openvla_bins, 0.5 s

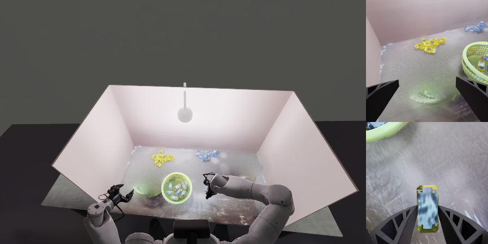R 196 504 1180, -11 55 83, 64 -60 48, 27. L -369 438 1096, 33 -18 93, 92 30 -27, 90. Camera 1322, -2 -68 -73

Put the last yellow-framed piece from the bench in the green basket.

75 110 148 130 99 92 40 128 128 128 128 128 128 255
